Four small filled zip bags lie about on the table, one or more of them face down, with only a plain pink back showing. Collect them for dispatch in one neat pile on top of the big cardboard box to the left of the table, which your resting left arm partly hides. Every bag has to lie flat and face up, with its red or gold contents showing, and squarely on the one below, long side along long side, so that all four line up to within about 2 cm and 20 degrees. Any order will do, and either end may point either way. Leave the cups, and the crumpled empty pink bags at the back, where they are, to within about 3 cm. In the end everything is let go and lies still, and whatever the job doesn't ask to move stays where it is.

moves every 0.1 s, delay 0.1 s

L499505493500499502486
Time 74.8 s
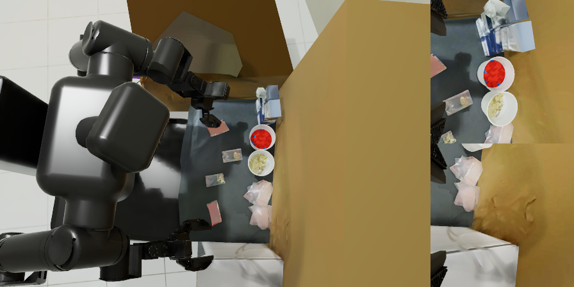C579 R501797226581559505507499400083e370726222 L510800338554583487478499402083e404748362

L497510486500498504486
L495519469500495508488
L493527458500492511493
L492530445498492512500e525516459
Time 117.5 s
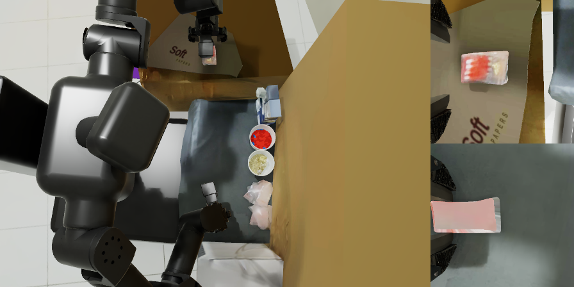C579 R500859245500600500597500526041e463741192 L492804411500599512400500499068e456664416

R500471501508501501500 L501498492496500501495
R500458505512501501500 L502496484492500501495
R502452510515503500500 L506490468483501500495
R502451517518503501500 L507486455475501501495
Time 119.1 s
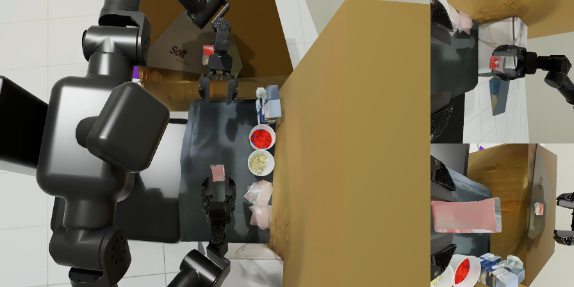C579 R503797285501541591600496500042e446732175 L502781333493526404400498507061e452709414

R501472532523505502500 L507485441473500500500
R500474531522504503500 L505487442476500501500
R500481523516503502500 L502491458485500501500e495540472
R500489514510502501500 L500495472492500500500e494525482
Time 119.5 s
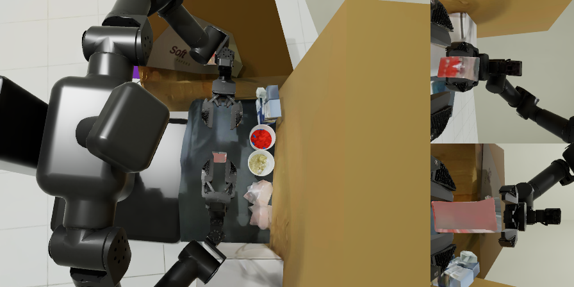C579 R503786297506512599600500494042e445739181 L504775311492494400400499508061e452729405

R500495505504501501500 L500499489497500500500
R499498502 L499501496
Re495503502
Re495503502
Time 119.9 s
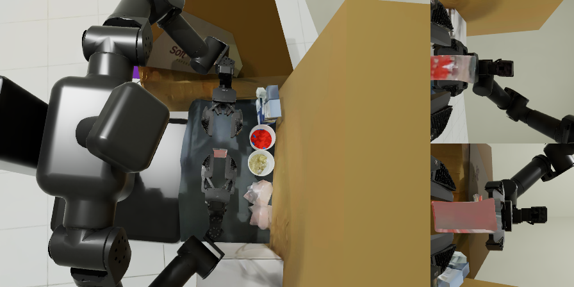C579 R504786298507509599600501493042e444742184 L504775308492491401400499508061e451734401

R499499501
R499499501
R498499501
R498499501
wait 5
L499499490500499500495
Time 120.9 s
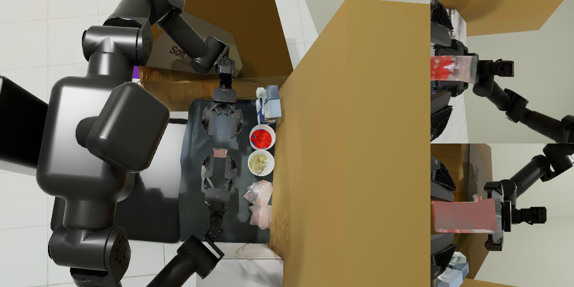C579 R504785299507509599600501493042e443742184 L504775308492491401400500508061e451734401

L498498480500499500495
L496496469
L496496465
L497495474
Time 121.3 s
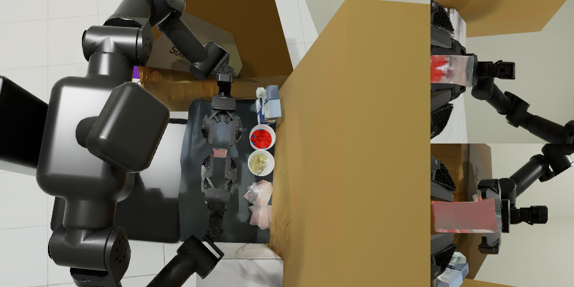C579 R504785299507509599600501493042e443742184 L504775298494492401400499506057e451736400

L498496486
L500498494500501499495
L500499497500501499495
L500499499500500499495
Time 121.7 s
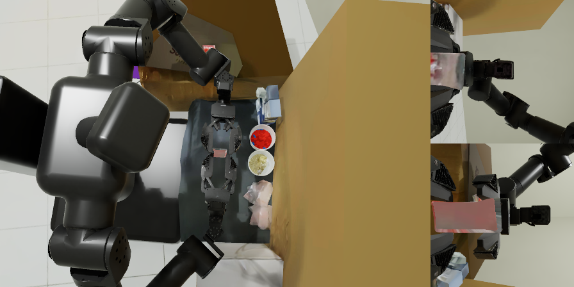C579 R503785299507509599600501493042e443742184 L503774294493491401400500507054e452737398

L499500500500500500492
L500500500500500500492
L499500500500500500492
L500499500500500500492
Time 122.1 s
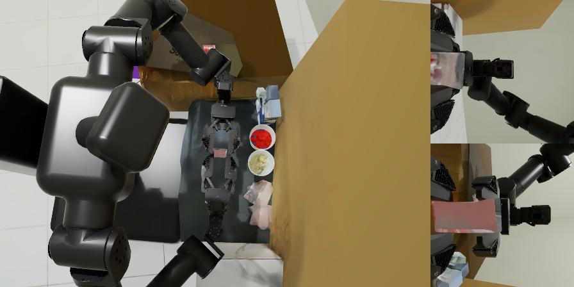C579 R504785298507509599600501493042e443742184 L503774294493491401400500507046e452737398

L500499500500500500492
L501499500500500499492
L500499500500500499495
L500499500500500500495
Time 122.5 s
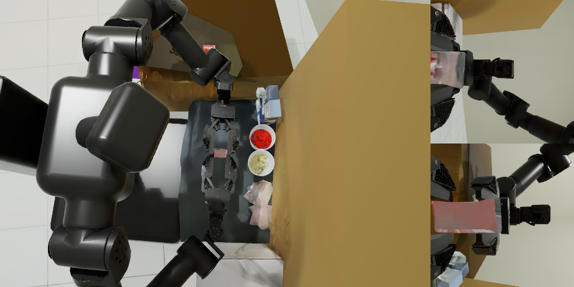C579 R504785298507509599600501493042e443742184 L503774294493491401400500507044e452737398

L500499500500500500506
hold
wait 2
R500501500500500500524
R500501500500500500524
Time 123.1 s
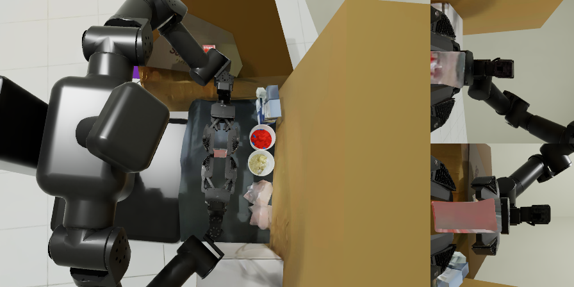C579 R503785299507509599600501493045e443742184 L503774294493491401400500507044e452737398

R501500500500500500519
R503499499500501499508
R503499499
R503499499
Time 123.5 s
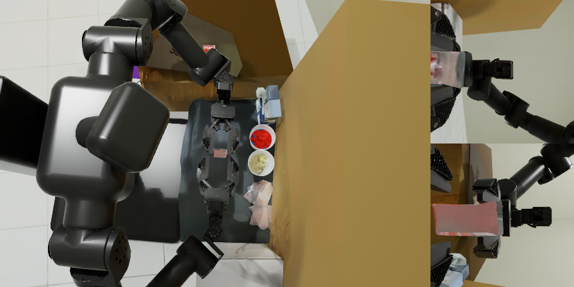C579 R503785299506509599600501494064e443742184 L503774294493491401400500507044e452737398

R503499499
R503499499
R502499490499501500500 L501501510502500500500
R501498481497500500500 L502502520505500500500
R499497459492500500500 L502507539512499499500
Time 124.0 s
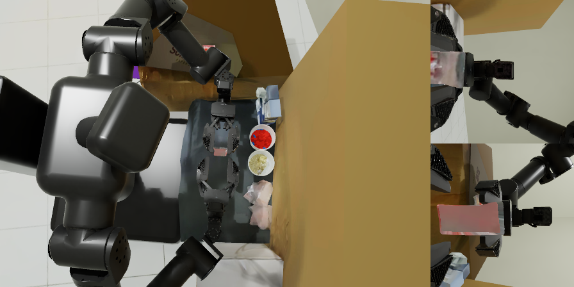C579 R503785295506511599600501493064e442738180 L504774298493494400400500507044e452732402

R498495444489500501500 L500511553518499499500
R498494436488501501500 L497515562524499499500
R496493439489500500500 L494516561526499500500
R496495455492500500500 L491517561528500500500
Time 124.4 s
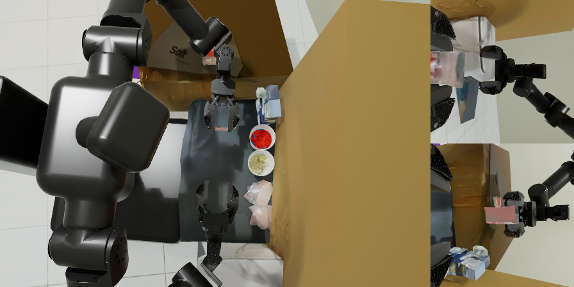C579 R501784271507526596600501493064e439725168 L504779321496524403400499504044e451712413

R499496471495500500500 L490518561528500500500
R499498488e495493496 L490518561529499499500
R501499496 L489519561530499500500
L487519561531500500500
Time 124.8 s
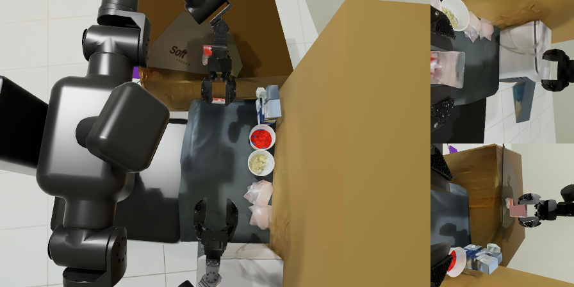C579 R501783263507531595600501493064e437717164 L501786346498561421400499502044e453685419

L488518560531499500500e512440491
L488518560530499500500e513448488
L487518560530500501500
L487520560530500500500
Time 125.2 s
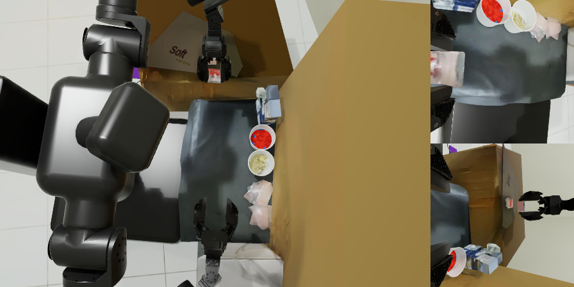C579 R501783264507531595600500493064e437718164 L497794371499589455400499499044e457665416

L489520558530500500500
L489525555528499500500
L491528552526499499500
L492537530515500500500
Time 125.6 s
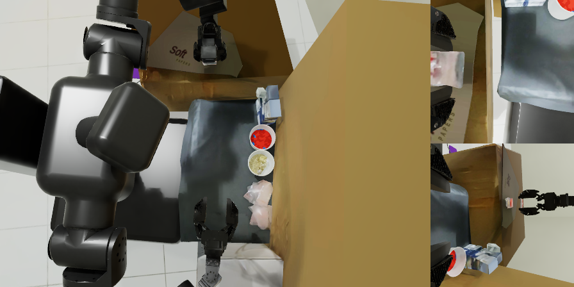C579 R501783264507531595600500493064e437718164 L494804396501600495400501497044e460663414

L495544508505500501500
L496531500
L498515500
L500504501500500500516
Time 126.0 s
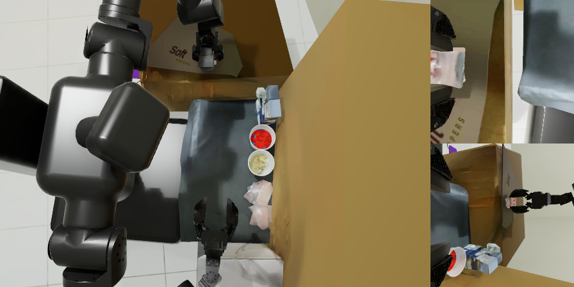C579 R501783264507531595600500493064e437718164 L493815397500600499400500497044e460674417

L499502501500500500516
L499501501500500500514
L499501501500500500506
hold
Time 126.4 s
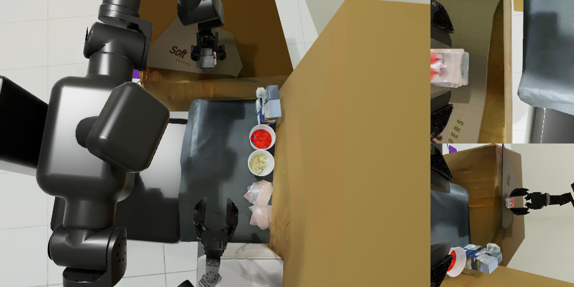C579 R501783264507531595600500493064e437718164 L493816397501600499400501497060e460675417

hold
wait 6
L500491500
L500482500
L502464499
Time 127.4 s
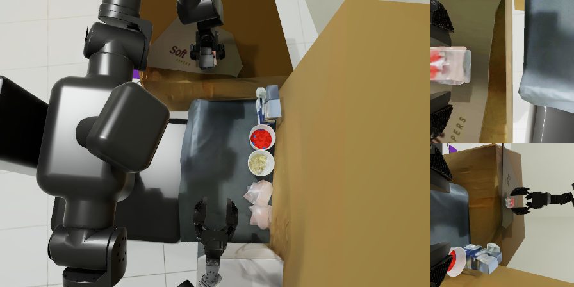C579 R501783264507531595600500493064e437718164 L492813398500600499400500497060e461669416

L502450499
L503457500
L502470501
L500486499
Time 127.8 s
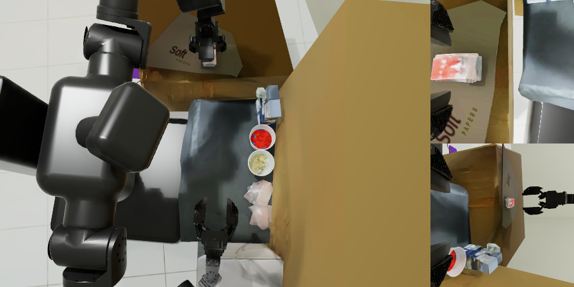C579 R501783264507531595600500493064e437718164 L492797397500600499400500497060e462655411

L501495499
L499499498
hold
hold
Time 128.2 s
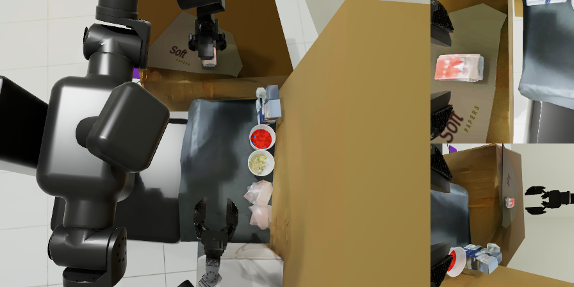C579 R501783264507531595600500493064e437718164 L492796398500600500400500497060e461653410

hold
hold
hold
hold
hold
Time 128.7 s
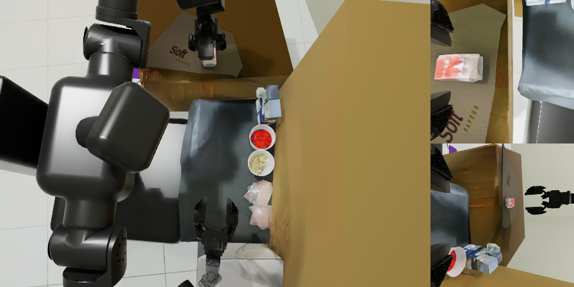C579 R501783264507531595600500493064e437718164 L492796397501600499400500497060e461653410

hold
hold
hold
hold
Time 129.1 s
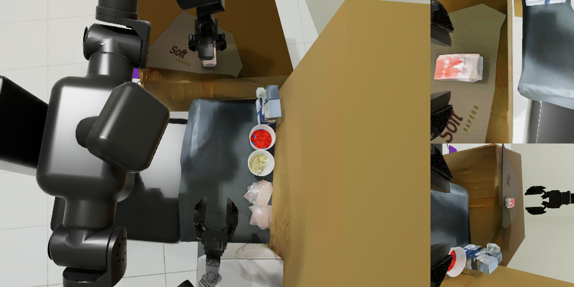C579 R501783264507531595600500493064e437718164 L492796397500600499400500497060e461653410

hold
hold
hold
hold
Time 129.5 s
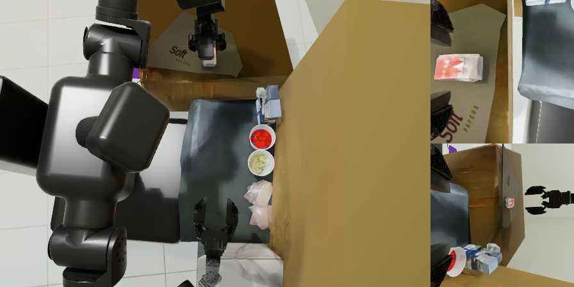C579 R501783264507531595600500493064e437718164 L492796397500600499400500497060e461653410

hold
hold
hold
hold
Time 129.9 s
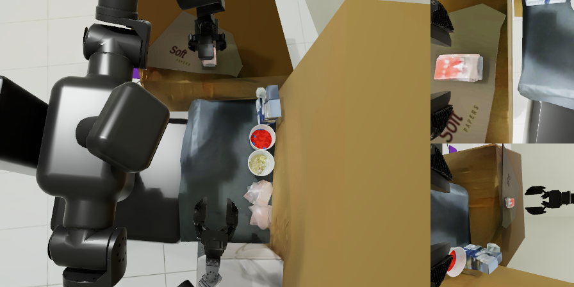C579 R501783264507531595600500493064e437718164 L492796397500600499400500497060e461653410

done
